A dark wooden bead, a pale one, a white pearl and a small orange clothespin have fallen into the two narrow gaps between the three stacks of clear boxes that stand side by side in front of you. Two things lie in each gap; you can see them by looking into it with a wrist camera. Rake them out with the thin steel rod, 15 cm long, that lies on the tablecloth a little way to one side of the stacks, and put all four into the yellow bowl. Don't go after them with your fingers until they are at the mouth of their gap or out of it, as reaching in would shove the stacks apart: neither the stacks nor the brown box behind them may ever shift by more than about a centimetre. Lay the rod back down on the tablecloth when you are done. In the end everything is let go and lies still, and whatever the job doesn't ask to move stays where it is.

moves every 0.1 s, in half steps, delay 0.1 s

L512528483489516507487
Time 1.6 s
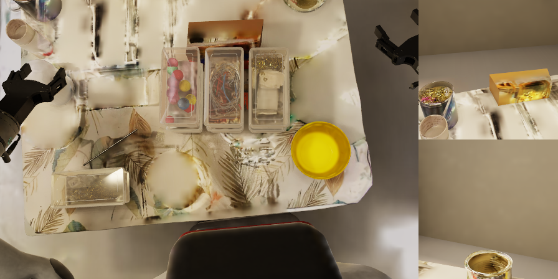C579 R566664330464529589593499538064e571655213 L405663315512559580599501484065e416652218

L522554467478530513488
L525566459472534517480
L523566459474536517486
L525564461474536517479
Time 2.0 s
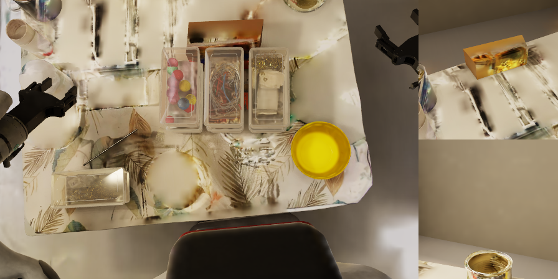C579 R566664330464529589593499538064e571655213 L410676307523573565591507460043e411649219

L525564461472536517486
L525564461474536517482
L523564461474536517489
L523564461474536517493
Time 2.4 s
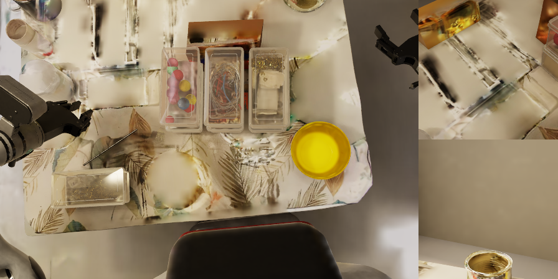C579 R566664330464529589593499538064e571655213 L416690299527586542577507436022e407646222

L523562463474536517500
L520554466476530515500
L518544472480526514500
L512532481487520510500
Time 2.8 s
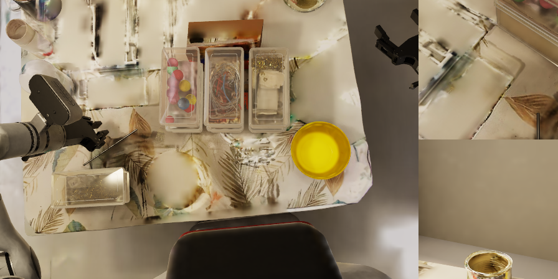C579 R566664330464529589593499538064e571655213 L420700292525594523561502421021e406645226

L508524487491514507500
L503512494496506503500
L502504498
hold
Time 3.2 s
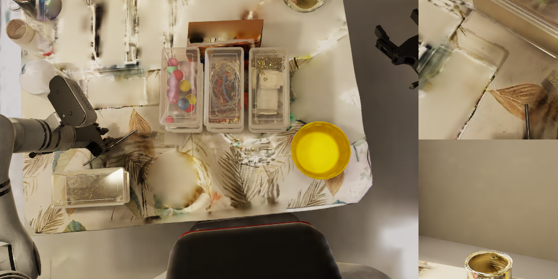C579 R566664330464529589593499538064e571655213 L421704290523596515555500416021e407645228

hold
L503522494
L505538491
L506540487
L503532490
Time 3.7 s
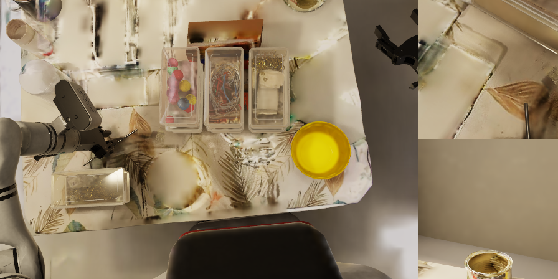C579 R566664330464529589593499538064e571655213 L422710288523596515555500416021e408646226

L503520494
L502516498
L504516502
L504516501
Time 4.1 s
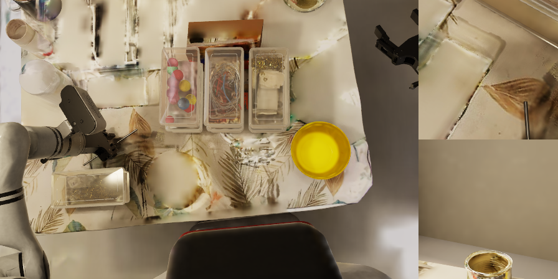C579 R566664330464529589593499538064e571655213 L423713288523596515555500416021e409647225

L504512501
L502510500
L502508500
L502508500500500500491
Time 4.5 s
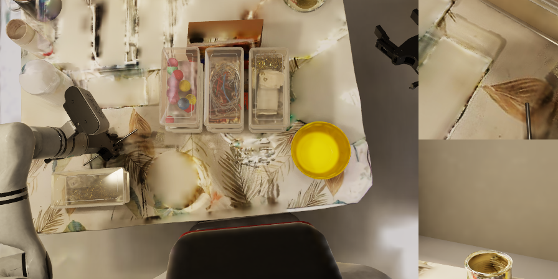C579 R566664330464529589593499538064e571655213 L423715288523596515555500416021e410648225

L502510500500500500491
L500510500498500500490
L502510498498500498495
L502508496498500498490
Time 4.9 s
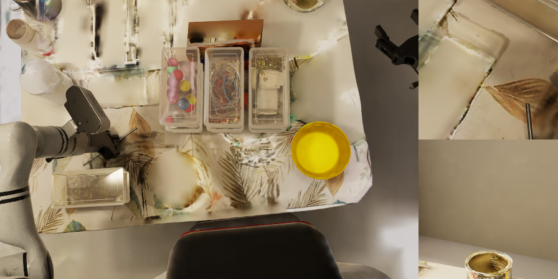C579 R566664330464529589593499538064e571655213 L423716289522596516555501416008e410648225

L505506493498500500493
L503506492
L505506493
L503504492
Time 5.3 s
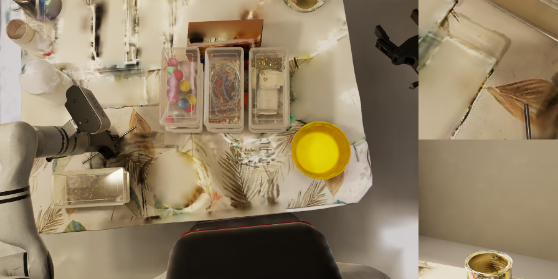C579 R566664330464529589593499538064e571655213 L423716290523596516555501416004e410648225

L503504492
L503506492
L503506492
L503504492
L503504492
L503506492
L503506492
L503504492
L503504492
L503506492
L503506492
L503504492
L503504492
L502498500
L501492508
L500486514
L497482522
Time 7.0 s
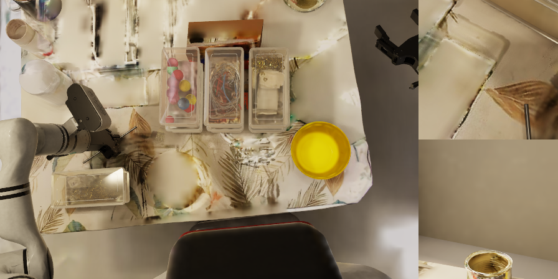C579 R566664330464529589593499538064e571655213 L424716290523596515555500416004e410647227

L496490550
L494496578
L495502568
L499510540
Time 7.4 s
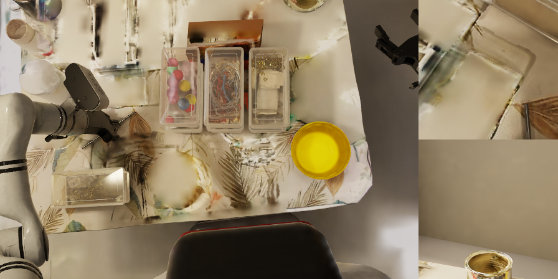C579 R566664330464529589593499538064e571655213 L423715302523596515555500416004e410643236

L498510512500500500514
L499502506500500500509
L500498502500500500506
hold
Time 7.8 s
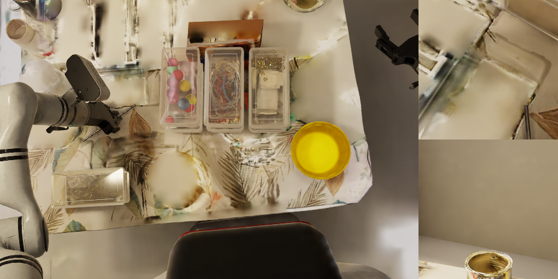C579 R566664330464529589593499538064e571655213 L423716303523596515555500416011e410642239

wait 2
L489490495500500500508
L479480487500500500508
L459482475505498493506
L446490465510498487500
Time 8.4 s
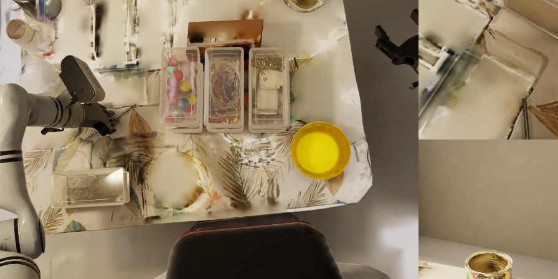C579 R566664330464529589593499538064e571655213 L420714302524596516554500416018e408642237

L435496457510494485500
L440492462510496483500
L446494467508496485500
L453494472507496489500
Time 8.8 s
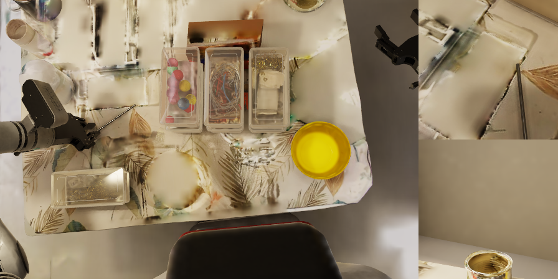C579 R566664330464529589593499538064e571655213 L408712293535591523555500417018e402641227

L468496480505496493500
L476498485503496494500
L489498495
L494498499
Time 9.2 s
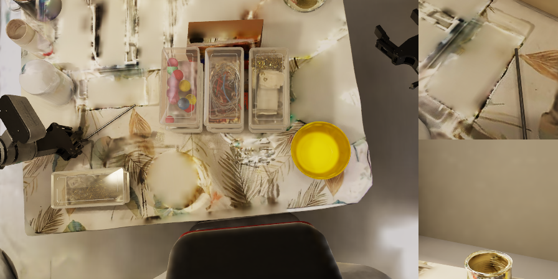C579 R566664330464529589593499538064e571655213 L403712290538589526557500417018e399640224

hold
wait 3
L504508502
L507514505
L510516503500502500500
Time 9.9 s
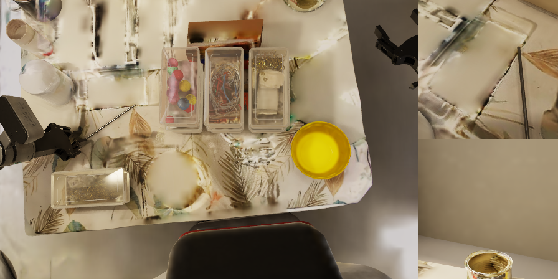C579 R566664330464529589593499538064e571655213 L403712291538588527557500418018e399640224

L510514503
L508510501
L506506501
L506508501
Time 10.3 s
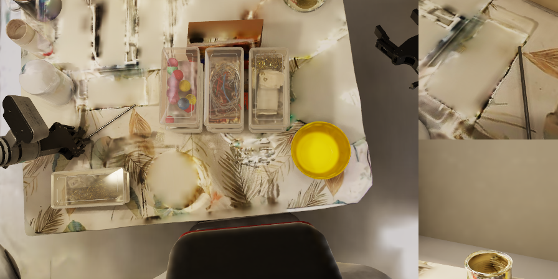C579 R566664330464529589593499538064e571655213 L404714291539588527557500418018e400641224

L506510501500502500493
L506510501500502500493
L504508501500500500491
L504508499498500500495
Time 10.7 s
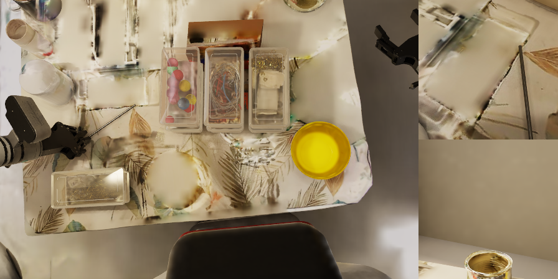C579 R566664330464529589593499538064e571655213 L404715292538588527556501417012e400641225

L504508497498500498489
L504506497498502500492
L502504496
L503504494
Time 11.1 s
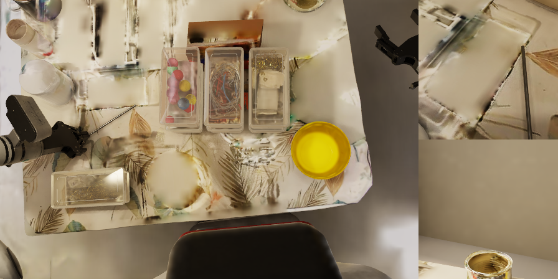C579 R566664330464529589593499538064e571655213 L404716292539588527556501417004e400641225

L503504494
L503504494
L503504494
L503504494
L502504496
L502504496
L502504496
L502504496
L502504496
L502504496
L502504496
L502504496
L502504496
L502504496
L506458499
L510414501500502500497
L516394520513522512497
L523402525521538523497
L534404531523544527497
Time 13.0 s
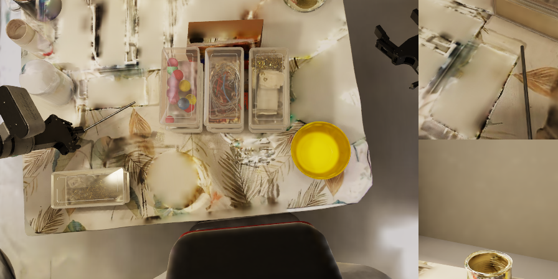C579 R566664330464529589593499538064e571655213 L408701293536589526547506412004e398639225

L536402531521542527497
L540402535523544527497
L542404536523546527497
L546404536525548527497
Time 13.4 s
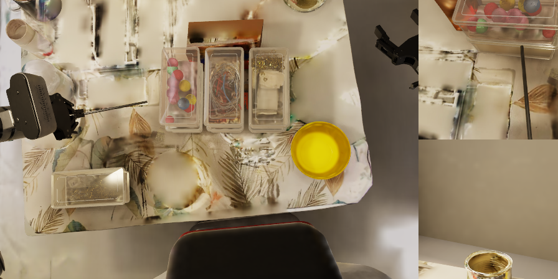C579 R566664330464529589593499538064e571655213 L417680300527592530511528405004e396634232

L550404539526550530497
L557410540526552532497
L563412542528556532497e493438558
L571420543530558534497e497436554
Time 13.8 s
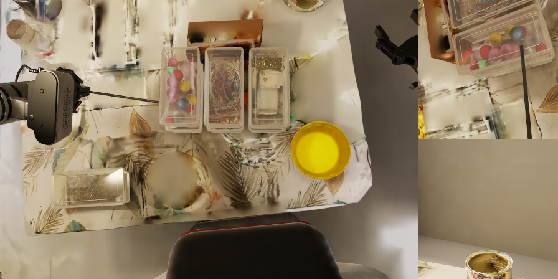C579 R566664330464529589593499538064e571655213 L426664306520591537474541413004e395626241

L571426545530558536497
L583438547532562536497
L591448548534562537497
L599464545532562536497
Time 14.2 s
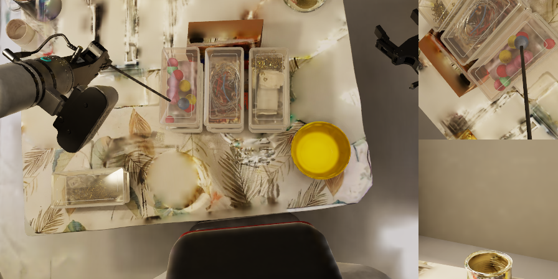C579 R566664330464529589593499538064e571655213 L443651316514586549426542448004e399615253

L605472546532562534497
L605484544530562534497
L608492542530560534497
L594498536525552527497
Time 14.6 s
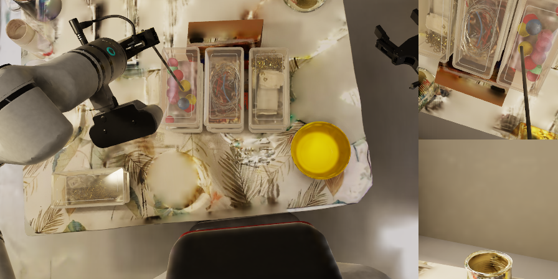C579 R566664330464529589593499538064e571655213 L464648325517578560403525495004e407612261

L581498530521544523497
L558500521516530516497
L547498514511522511497
L523498509505510505497
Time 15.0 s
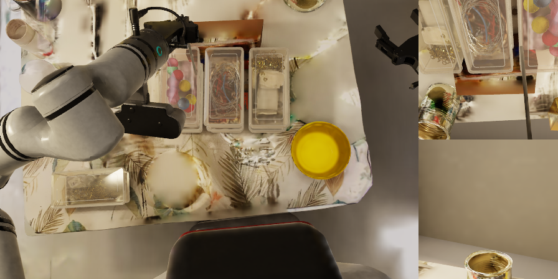C579 R566664330464529589593499538064e571655213 L476649329521574564403510520004e412611265

L510496503
L504498501
L504498501
L504496501
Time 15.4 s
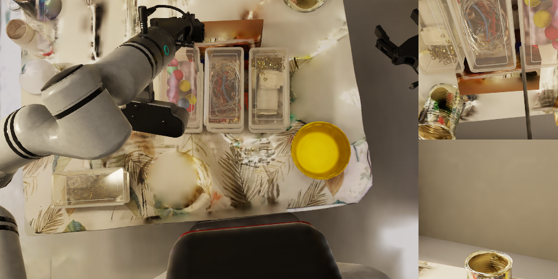C579 R566664330464529589593499538064e571655213 L477649330522573564403510521004e413612265

L504496501
L502496500
L502496500
L504498501
L504498501
L504496501
L502496500
hold
L505504505518502500497
L509510511534504500497
L509536505528504500497
L505548507521502497497
L504562501510500497497
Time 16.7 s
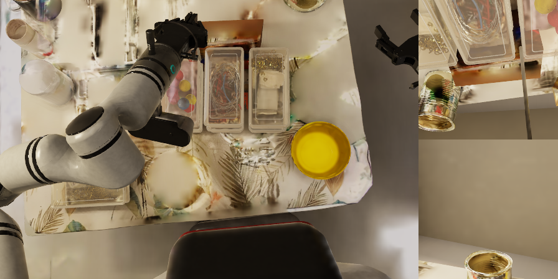C579 R566664330464529589593499538064e571655213 L478653332522560576403505524004e411620260

L502568498
L504552501
L502554500
L502560500e495520479
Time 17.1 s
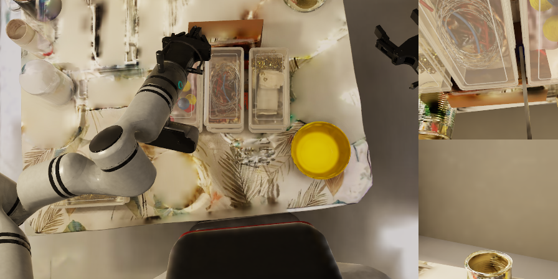C579 R566664330464529589593499538064e571655213 L478667332523558579403505524004e410630253

L500556498e496514483
L500542502
L502538502
L502532498
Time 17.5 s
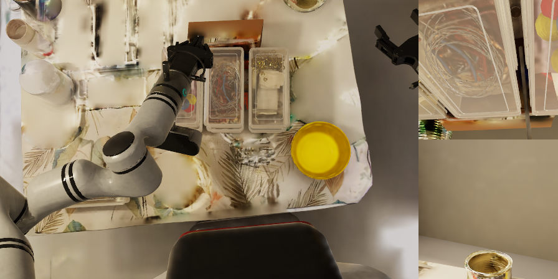C579 R566664330464529589593499538064e571655213 L478678332522558578403505524004e410632250

L504522501
L502520502
L499512504
L498502504
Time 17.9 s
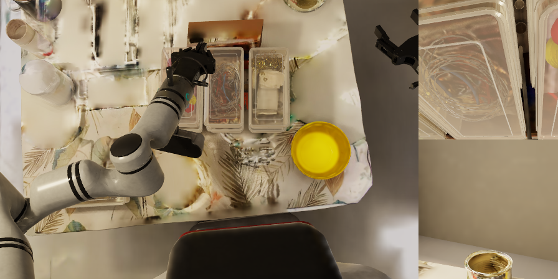C579 R566664330464529589593499538064e571655213 L479682331523559577403506524004e409632251

hold
L498502502502500500514e499508492
L498502500502500500514e500514488
L498502500502500498511
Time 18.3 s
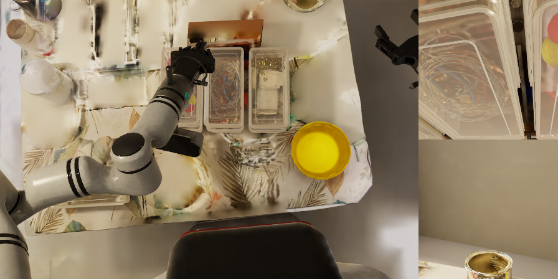C579 R566664330464529589593499538064e571655213 L478682332523559578403505525009e409628253

hold
Le503510494
Le503514492
Le503514492
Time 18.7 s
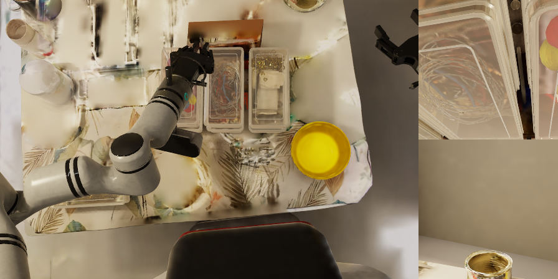C579 R566664330464529589593499538064e571655213 L478682332524559577403506525016e409626255

L501502504490500503500e508492513
L501504506477502507500e516464536
L503500510471502508500
L500498512471504508500
L502496512471504508500
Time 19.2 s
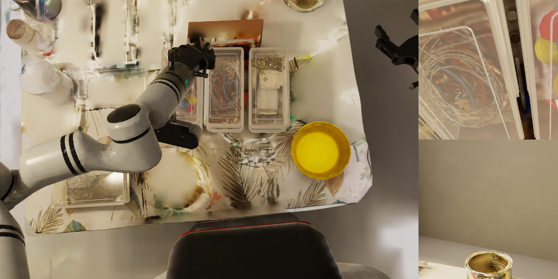C579 R566664330464529589593499538064e571655213 L478684333521574564404505526016e412619261

L502496512471502508500
L505494511471502508500
L505498509471502508500
L505496505483502504484
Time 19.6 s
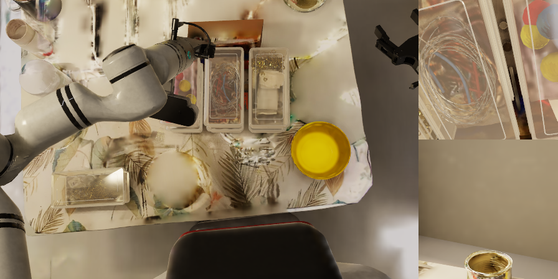C579 R566664330464529589593499538064e571655213 L478684335517586548404504527016e417609268

L510498499496502499484
L502502496498500500492
hold
hold
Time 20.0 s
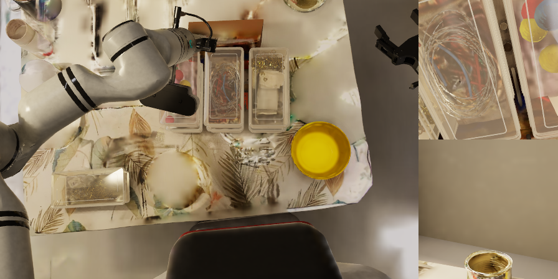C579 R566664330464529589593499538064e571655213 L478683335517588544404504527004e421607270

hold
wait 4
L501490494508502499496
L502480488514502500496
L497472490518502502496
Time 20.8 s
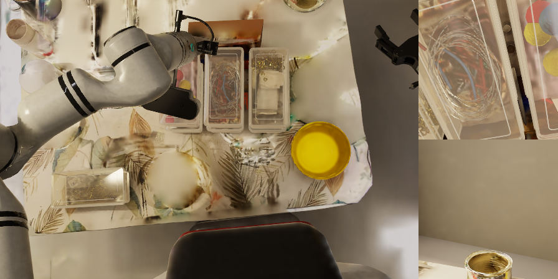C579 R566664330464529589593499538064e571655213 L479682333517586547404504528004e419607269

L495470491520502503496
L496478467512502502496
L495488443
L496492435502500498496
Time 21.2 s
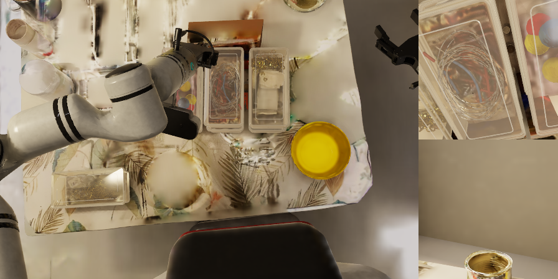C579 R566664330464529589593499538064e571655213 L479678327517583554404501529004e415607267

L494492435
L495510463
L501528492
L504526502
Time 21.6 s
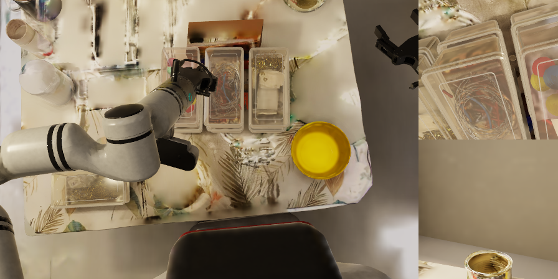C579 R566664330464529589593499538064e571655213 L479679317517582554404501529004e412609265

L504516501
L501506492
L500502482
L500498482
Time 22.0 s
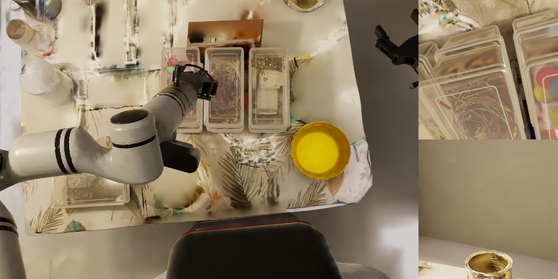C579 R566664330464529589593499538064e571655213 L479683315517582554404501529004e412612265

L496498487
L497498506
L497496520
L496498518502500502496
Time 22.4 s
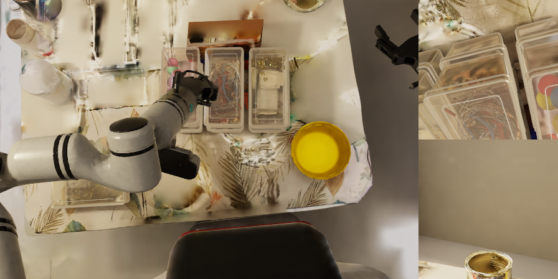C579 R566664330464529589593499538064e571655213 L479683315518582554404501529004e412612264

L493498509
L496498503
L498498504
hold
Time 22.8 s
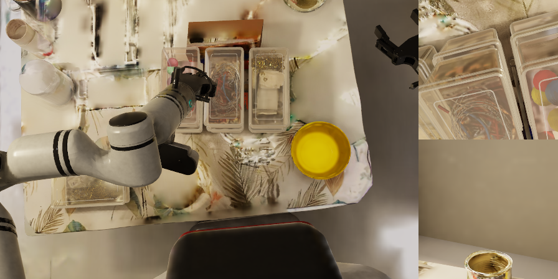C579 R566664330464529589593499538064e571655213 L478683316517582554404500529004e412611265

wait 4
L501498496
L503498490
L500500482
L497500473500500502496
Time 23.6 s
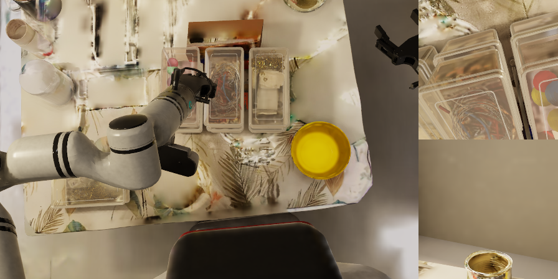C579 R566664330464529589593499538064e571655213 L478682314517582555404500529004e412612264

L496500469
L500500470
L500500470
L502502470
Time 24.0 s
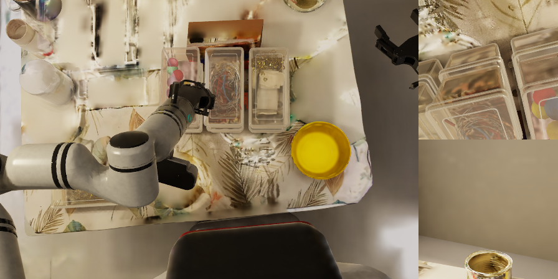C579 R566664330464529589593499538064e571655213 L477682308516582555404499529004e411613264

L502500470
L502500470
L500500470
L500502470
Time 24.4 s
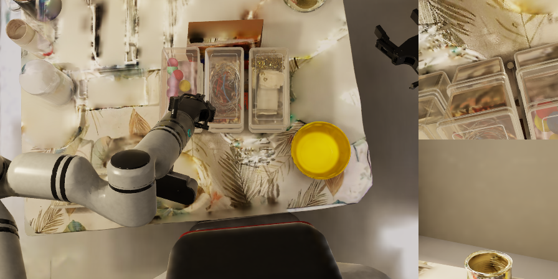C579 R566664330464529589593499538064e571655213 L477682303516582555404499529004e412614264

L498502467500500502496
L496500465
L496500465499500504496
L494500467
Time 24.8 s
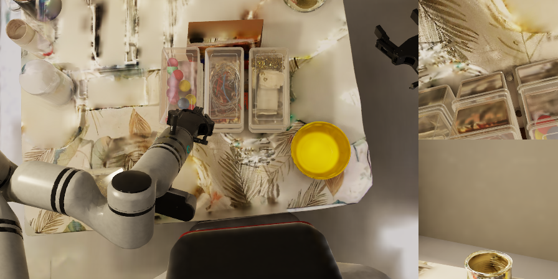C579 R566664330464529589593499538064e571655213 L476682297515582555404498529004e413616263

L501498480
L501498492
hold
hold
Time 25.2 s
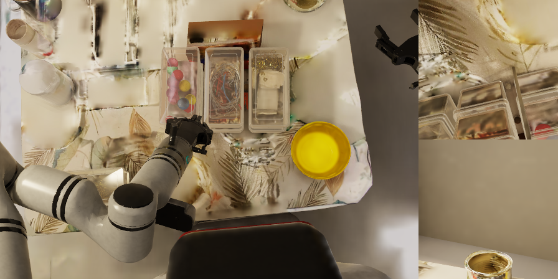C579 R566664330464529589593499538064e571655213 L476682293514583555404497529004e414617264

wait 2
L500484500
L498468502501502496496
L503470504503502494496
L510482501501500494496
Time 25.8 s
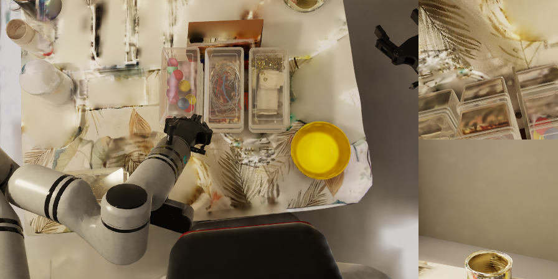C579 R566664330464529589593499538064e571655213 L476679293516582555404499529004e413615264

L510492513
L506496529
L501498542
L500498544
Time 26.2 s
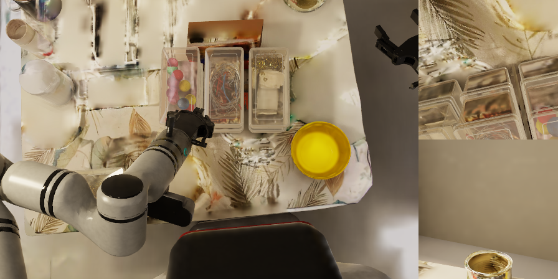C579 R566664330464529589593499538064e571655213 L477677297518582554404501530004e412614264

L499498538
L498498530
L500514516
L499530506
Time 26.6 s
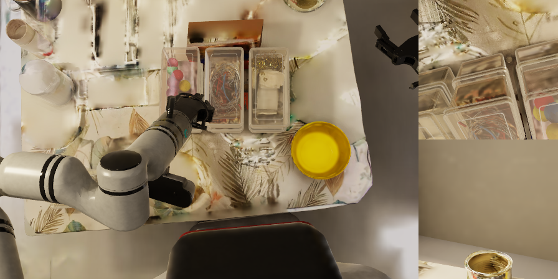C579 R566664330464529589593499538064e571655213 L477678304518582555404501529004e410612263

L501530496
L501518496
L502508496
L501504492
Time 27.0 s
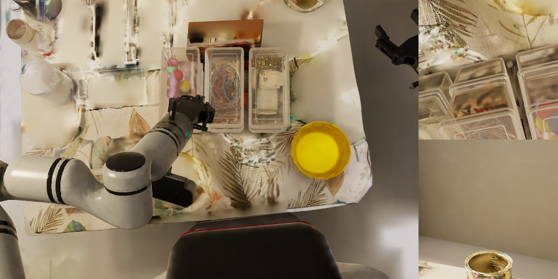C579 R566664330464529589593499538064e571655213 L477682303518582555404501530004e410615262

L504500486
L507500481501500496496
L508500481
L506502483501500496496
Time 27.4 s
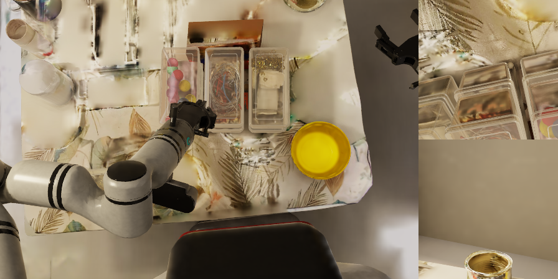C579 R566664330464529589593499538064e571655213 L478682300519581555404502529004e411616262

L505500480
L503500476
L503500476
L503500476
